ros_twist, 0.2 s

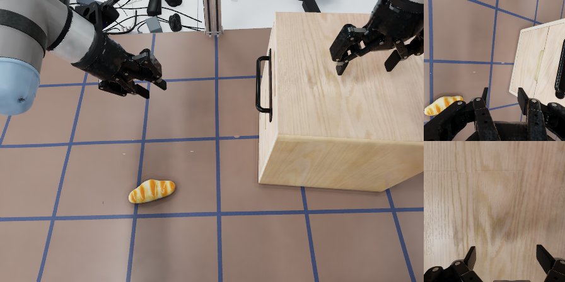R 513 -287 369, 1 -2 -100, 2 -100 2, 88. L 534 131 306, 9 -48 -87, 7 -87 49, 48. Camera 175 -15 793, 42 4 -91, -1 -100 -5

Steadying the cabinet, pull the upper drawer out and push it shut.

right_twist: {linear: {x: -0.002, y: -0.056, z: -0.036}, angular: {x: 0.04, y: 0.01, z: 0.00}}
right_gripper: {position: 0.088}
left_twist: {linear: {x: 0.050, y: -0.275, z: -0.052}, angular: {x: -0.95, y: -0.26, z: 0.01}}
left_gripper: {position: 0.044}
